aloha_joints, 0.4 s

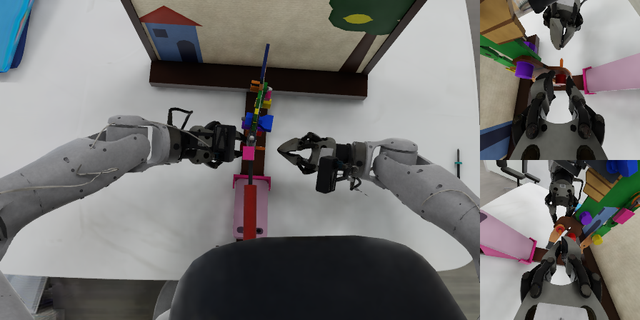R joints -41 -48 5 -67 -81 -17 -57, 373 -54 148, 11 99 -3, 91 -9 41, 0. L joints 26 -46 7 -86 65 -23 17, 381 33 146, 10 -87 -49, -96 4 -28, 19. Camera 193 31 1072, 17 0 -99, 1 -100 0
[0.448, -0.807, 0.115, -1.493, 1.138, -0.410, 0.305, 0.16, -0.724, -0.833, 0.086, -1.163, -1.420, -0.293, -0.989, 0.00]

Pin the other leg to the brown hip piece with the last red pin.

[0.448, -0.807, 0.115, -1.493, 1.138, -0.410, 0.305, 0.00, -0.715, -0.809, 0.087, -1.179, -1.591, -0.031, -1.026, 0.00]
